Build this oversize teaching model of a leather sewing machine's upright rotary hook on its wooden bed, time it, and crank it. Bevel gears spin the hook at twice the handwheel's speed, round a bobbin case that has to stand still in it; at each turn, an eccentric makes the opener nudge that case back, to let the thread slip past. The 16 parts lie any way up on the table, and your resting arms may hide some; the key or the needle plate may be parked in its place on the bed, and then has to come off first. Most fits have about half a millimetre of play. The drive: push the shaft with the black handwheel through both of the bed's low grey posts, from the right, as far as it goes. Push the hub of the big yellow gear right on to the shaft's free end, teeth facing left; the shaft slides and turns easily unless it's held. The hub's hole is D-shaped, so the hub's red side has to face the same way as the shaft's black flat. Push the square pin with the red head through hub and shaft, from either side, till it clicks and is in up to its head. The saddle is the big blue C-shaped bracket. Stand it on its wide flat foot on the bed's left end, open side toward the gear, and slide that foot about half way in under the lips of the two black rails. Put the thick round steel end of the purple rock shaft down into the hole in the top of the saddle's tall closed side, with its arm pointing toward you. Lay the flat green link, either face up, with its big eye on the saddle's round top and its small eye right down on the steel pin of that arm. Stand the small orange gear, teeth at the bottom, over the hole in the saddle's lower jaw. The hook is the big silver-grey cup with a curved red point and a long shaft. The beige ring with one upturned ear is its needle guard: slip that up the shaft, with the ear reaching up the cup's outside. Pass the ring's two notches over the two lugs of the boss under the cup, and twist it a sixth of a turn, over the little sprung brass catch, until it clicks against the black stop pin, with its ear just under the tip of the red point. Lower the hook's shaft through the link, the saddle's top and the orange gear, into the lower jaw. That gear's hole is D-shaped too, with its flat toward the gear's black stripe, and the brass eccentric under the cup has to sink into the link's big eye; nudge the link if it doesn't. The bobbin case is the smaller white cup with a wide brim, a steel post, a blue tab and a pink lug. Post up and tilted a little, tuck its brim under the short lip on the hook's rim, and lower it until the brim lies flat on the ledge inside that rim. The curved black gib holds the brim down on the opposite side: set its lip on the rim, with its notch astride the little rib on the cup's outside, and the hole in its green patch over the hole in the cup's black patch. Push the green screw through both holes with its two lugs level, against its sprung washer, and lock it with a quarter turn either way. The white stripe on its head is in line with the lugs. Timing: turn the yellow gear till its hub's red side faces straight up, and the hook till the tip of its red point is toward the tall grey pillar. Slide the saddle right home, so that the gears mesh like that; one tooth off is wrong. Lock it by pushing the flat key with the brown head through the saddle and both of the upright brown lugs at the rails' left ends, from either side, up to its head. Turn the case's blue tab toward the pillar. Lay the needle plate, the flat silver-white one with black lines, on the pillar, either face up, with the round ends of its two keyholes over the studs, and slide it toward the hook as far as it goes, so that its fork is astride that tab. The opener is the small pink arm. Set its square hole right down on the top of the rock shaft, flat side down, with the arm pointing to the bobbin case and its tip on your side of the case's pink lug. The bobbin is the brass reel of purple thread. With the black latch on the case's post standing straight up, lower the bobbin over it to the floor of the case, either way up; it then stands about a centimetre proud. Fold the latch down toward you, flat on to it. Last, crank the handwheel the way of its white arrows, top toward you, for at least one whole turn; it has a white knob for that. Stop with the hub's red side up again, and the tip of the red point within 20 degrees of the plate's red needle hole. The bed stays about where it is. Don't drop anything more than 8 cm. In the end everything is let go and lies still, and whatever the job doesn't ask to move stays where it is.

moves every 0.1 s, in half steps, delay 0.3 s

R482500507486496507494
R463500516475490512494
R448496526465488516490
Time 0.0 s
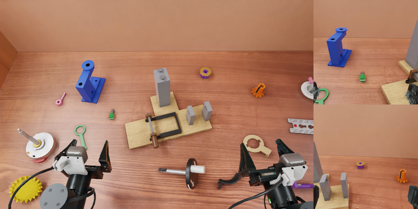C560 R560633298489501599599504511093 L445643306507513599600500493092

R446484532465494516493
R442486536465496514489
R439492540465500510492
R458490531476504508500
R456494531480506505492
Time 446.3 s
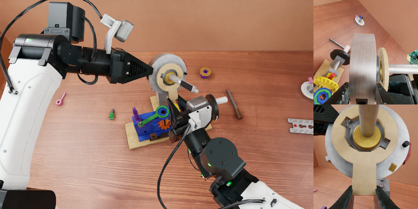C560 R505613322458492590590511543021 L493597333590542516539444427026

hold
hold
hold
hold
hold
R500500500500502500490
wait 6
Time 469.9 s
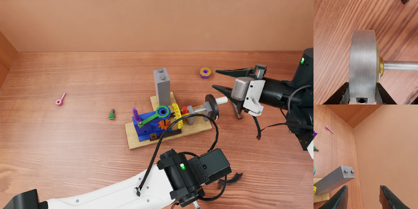C560 R530603327414518547518425563033 L512659279510598517544511411026

L468510536525494518490
L466512536525494520490
L464514534523494520490
L464514534523494520490
L462516535523492520490
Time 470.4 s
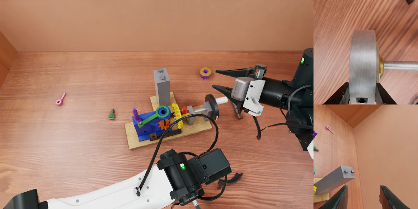C560 R530603327414518547518425563033 L511659281508598520544514411026

L460516535526492522490
L458518535526492522490
L458520535524492524490
L456520533524494524490
L456522533524494524490
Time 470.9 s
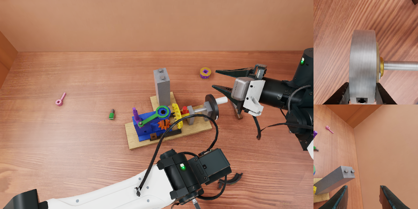C560 R530603327414518547518425563033 L511659282507597523545518412026

L454524531524494524490
L454524531522494525490
L456524529522494525490
L458522527520494523490
L460522527520494523490
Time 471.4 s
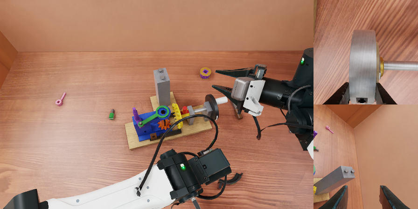C560 R530603327414518547518425563033 L510659283505596526545521413026

L460522527520494523490
L460522527520494523490
L460522527520494523490
L460522527520494523490
L460522527520494523490
L464518524517494521490
L472510524517496515490
L473510522515496515490
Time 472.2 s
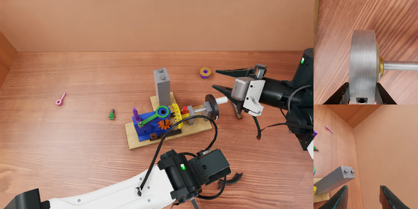C560 R530603327414518547518425563033 L508660284502596527544524414026

L475510520513496513490
L475510520513496513490
L475510518513498513490
L475510518513498513490
L475510518513498513490
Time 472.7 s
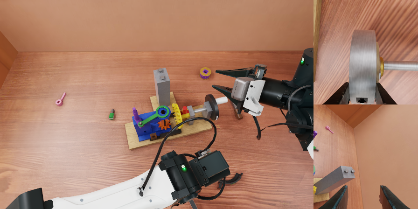C560 R530603327414518547518425563033 L508660284501596529545526414026

L475510518513498513490
L475510520513498513490
L477508518511496511490
L477508518511496511490
L477508518511496511490
L477508518509496511490
L477508516509498511490
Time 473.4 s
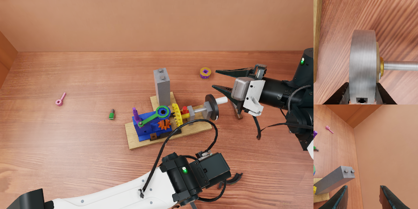C560 R530603327414518547518425563033 L508660284500595530544527414026

L479508515509498511490
L479508515509498511490
R528500506500510500500 L477482518509496511490
R559500514500518500500 L475456518509496511490
R559500514498518500500 L483450519511496507490
R561500514498520500500 L506428534520504495490
R567500514498520500500 L517408543529510486490
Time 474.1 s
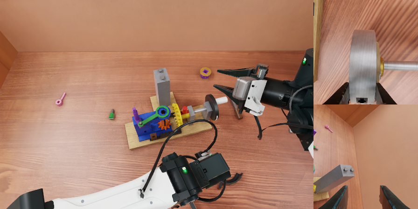C560 R535603329416518551521425562033 L504660283495596529543529414026

R559502512498518500500 L511410541529512488490
R561504512498518500500 L507408546537518487490
R567502516498520500500 L505408550543524489490
R559504514498518500500 L501420546540522491490
R533504510498510500500 L495422548546522495490
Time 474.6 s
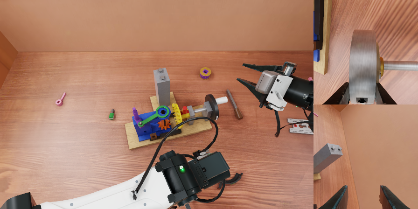C560 R548602332424518562530424558033 L504653285497594534539533414026

R511504507 L485426549548524501490
R504504506 L484422553556524504490
R504504506 L480412555561522506490
R504504506 L478406558563518508490
R502504506 L476404556565516512490
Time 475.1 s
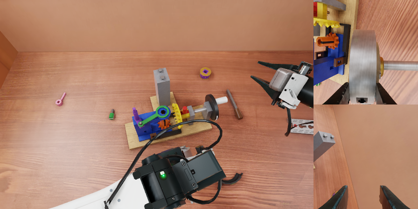C560 R555602333428518567534424556033 L506644291511584552529548417026

R502504506 L474402558567510514490
R502502506 L470400560567506518490
R502504506 L466398558567498520490
R502504506 L464394557566494522490
R502504506 L460392555566486524490
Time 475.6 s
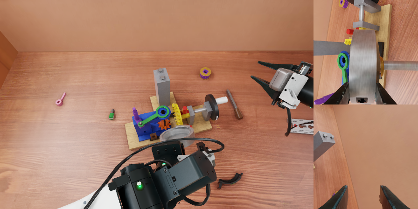C560 R555602333428518567534424556033 L507632300520563575519572434026

R502504506 L456388555564480526490
R502504506 L450388555560470528490
R502504506 L446388556556464528490
R502502506 L444392558550456531490
R502502504 L446406556544452535490
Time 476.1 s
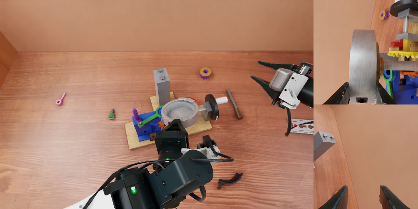C560 R555602333428518567534424556033 L508618309518534592513592463026

R502500504 L449430553536448534490
L451442547530448532490
L456482529516458529490
L463512513504472526490
L470524502499482518490
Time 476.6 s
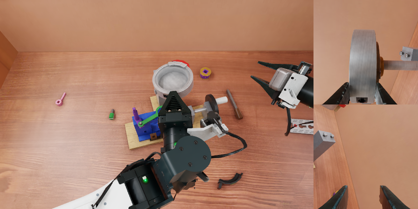C560 R555603333429518568534425556033 L506603320496505600511599496026

L478518501501488508490
L482510501502490502490
R500496502 L484500501502492500490
R500494502 L486500503502492498490
R500494500 L486498503504494498490
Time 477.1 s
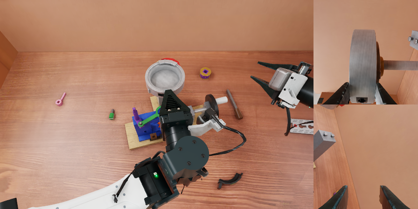C560 R555603333429519568534425557033 L503609321487502599500600498026

R500494500 L486502503504494498490
R500494500 L486504503502494500490
R500494500 L488502503502494500490
R500494500 L488494503502494498490
R500494500 L488488503502494498490
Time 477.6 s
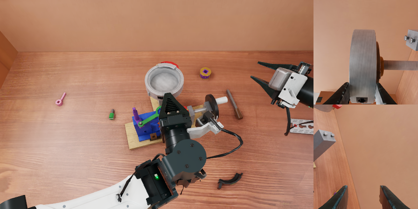C560 R555603333429519568534425557033 L503612321486502599499600498026

R500496500 L488486503502494498490
L488486503502494498490
L488484503502494498490
L488484503502494496490
L488484503504494496490
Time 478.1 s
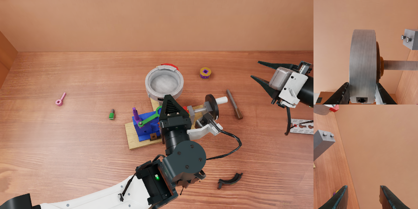C560 R555603333429519568534425557033 L503613321486502599499600498026

L488482503504494494490
L488482503504494494490
L488484503504494496490
L488484503504494496490
L488484503504494496490
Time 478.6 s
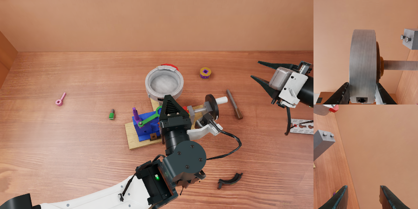C560 R555603333429519568534425557033 L503613321486502599498600497026

L488484503502494498490
L488486503502494498490
L488484503502494498490
L488484503502494496490
L488484503504494496490
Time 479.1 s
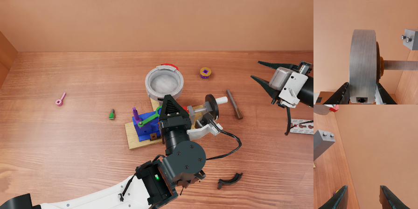C560 R555603333429519568534425557033 L502613321486502599499600497026

L488480503504494494490
L488482503504494496490
L488484503504494496490
L488482503504494496490
L488484503502494496490
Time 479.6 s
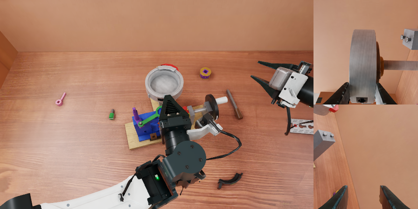C560 R555603333429519568534425557033 L502613321486502599498600497026

L488484503502494498490
L488482503504494496490
L488480503504494494490
L488482503504494496490
L488482503504494496490
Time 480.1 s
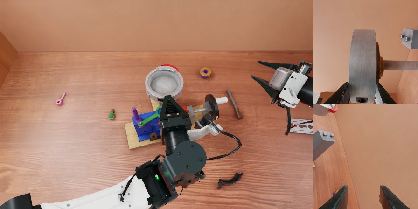C560 R555603333429519568534425557033 L502614321486503599498600497026

L488486505502494498490
L488488505
L488488505
L490488505
L490488505
L488488505
L488486505
L488484505502496498490
L488486505502496498490
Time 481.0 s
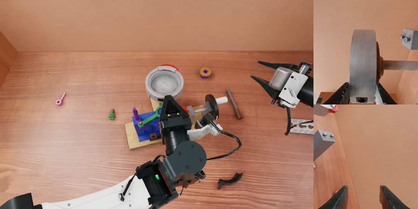C560 R555603333429519568534425557033 L503614321486503599498600497026

L488484505504496496490
L488484505504496496490
L488484505504496496490
L488482505504494496490
L486480505504494496490
L486480505504492496490
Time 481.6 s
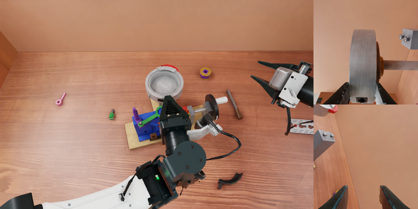C560 R555603333429519568534425557033 L502614321486503599498600497026

L486478505504492496490
L486478505504492496490
L486478505504492496490
L486478505504492496490
L486478505504492496490
L486478505504492496490
L490480505502494496490
L496482502
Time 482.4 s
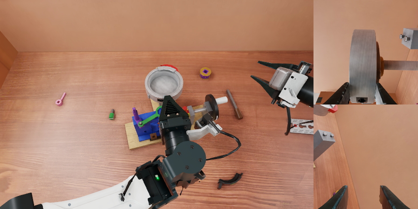C560 R555603333429519568534425557033 L502614321485502599498600498026

L500480502504500494490
L502478502503500492490
L502478502504500494490
L502480502504500494490
L502480502504500494490
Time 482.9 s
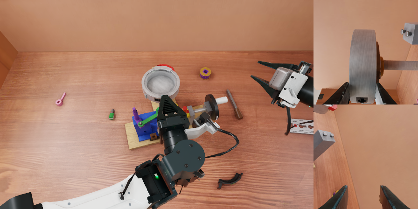C560 R555603333429519568534425557033 L501614322483502599498600498026

L502480502504500494490
L502482502
L502482502
L502482502
L502482502
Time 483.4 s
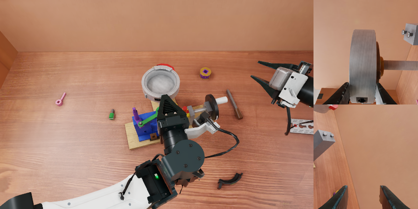C560 R555603333429519568534425557033 L501613322483502599498600498026

L502482502
L502482502
L500486502
L500490500
L498494500
L500494500
L500494500
L500494500
L502502498
L502508496
L504514494
L505522492
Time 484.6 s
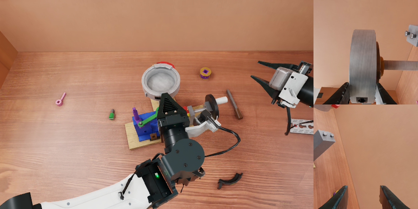C560 R555603333429519568534425557033 L501612322483501598500600499026

L506530494
L506536494498502506490
L506538494497502508490
L506544494495502512490
L504544494493504513490
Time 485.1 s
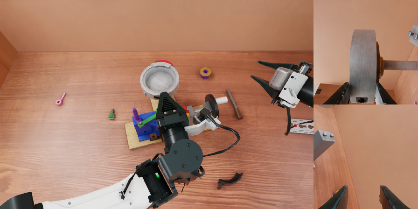C560 R555603333429519568534425557033 L500610322481499598506600502026

L504542494493504513490
L504538494495504512490
L505536492495504510490
L505538492495504512490
L504538494493504513490
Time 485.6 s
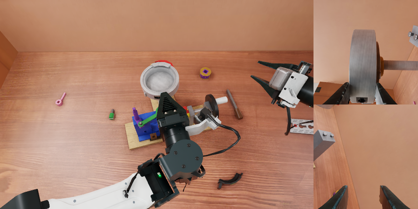C560 R555603333429519568534425557033 L500611322480499598506600502026

L506538494493506513490
L506538494495506510490
L506534494495506508490
L506534494495506510490
L505534492495506510490
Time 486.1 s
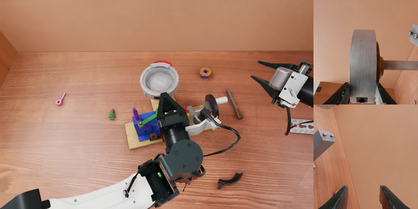C560 R555603333429519568534425557033 L500611322479499598505600502026

L505534492495506508490
L506534494495506508490
L504534494495506508490
L506534494495506508490
L505534492495506508490
L505532492497504508490
L503532492497504508490
L504534494495506510490
L506538494493506513490
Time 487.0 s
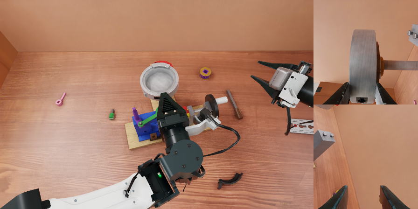C560 R555603333429519568534425557033 L500611322479499598505600502026

L506538494493506511490
L505536492495506510490
L505532492497506508490
L503532492497506508490
L504536494495504510490
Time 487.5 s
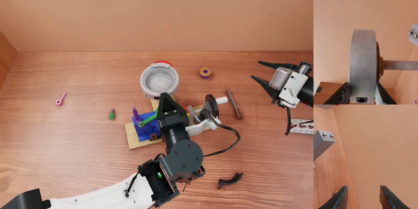C560 R555603333429519568534425557033 L500612322479499598504600502026

L504536494493504511490
L506536494495506510490
L510520495498506504490
L512506495500506498490
L512510495498506502490
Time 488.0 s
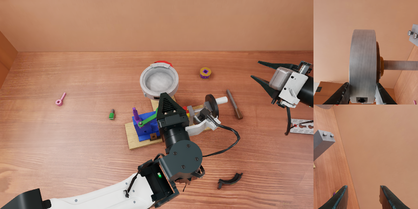C560 R555603333429519568534425557033 L500612322479499598503600502026

L512512495498504504490
L510510497
L512510497
L512512497498506502490
L512510497498506502490
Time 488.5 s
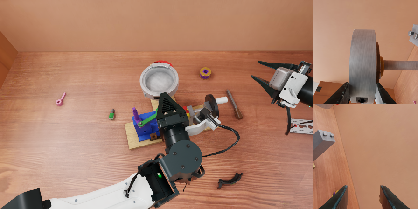C560 R555603333429519568534425557033 L500611322479499598505600503026

L512510497498506502490
L512510495498506502490
L512510495498506502490
L512510495
L510514495498506504490
L510516495498506504490
L510520495496506506490
L508524493496506506490
L508526493496504506490
L506530494495504508490
L506532494495506510490
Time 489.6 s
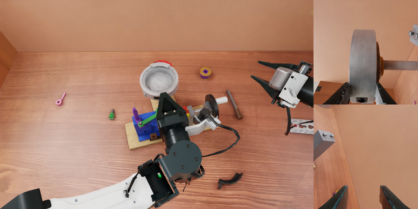C560 R555603333429519568534425557033 L500611322479499598505600503026

L506534494495506510490
L506534494495506510490
L506534494495506510490
L506534494495506508490
L506534494495506508490
L505534492495506508490
L505534492495504508490
L506534494495504508490
L506532494495506508490
L506532494495506508490
L506532494495506508490
L506530494496506506490
L506530494496506506490
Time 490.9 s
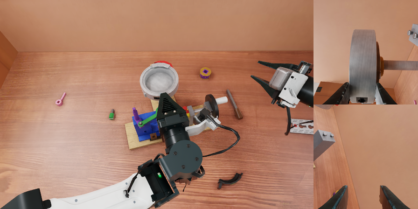C560 R555603333429519568534425557033 L500612322479499598504600502026

L506530494496506506490
L506532494495506508490
L505532492495506508490
L505532492495506508490
L505530492496504506490
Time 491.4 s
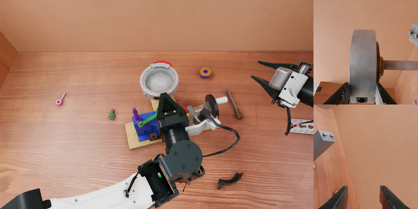C560 R555603333429519568534425557033 L500612322479499598504600502026

L504530494496504506490
L506530494496506506490
L506532494495506508490
L506532494495506508490
L506532494495506508490
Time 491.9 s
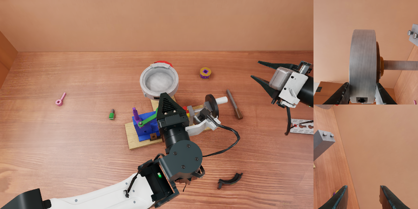C560 R555603333429519568534425557033 L500612322479499598504600502026

L506530494496506506490
L506530494496506506490
L505532492496506506490
L505532492495506508490
L505532492495506508490
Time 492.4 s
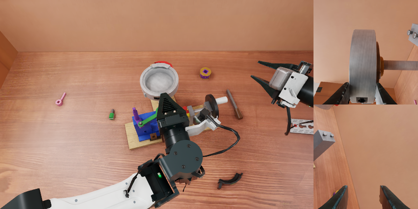C560 R555603333429519568534425557033 L500612322479499598504600502026

L508522495496504506490
L510512495498504502490
L510512495
L512512495498506502490
L512512497498506502490
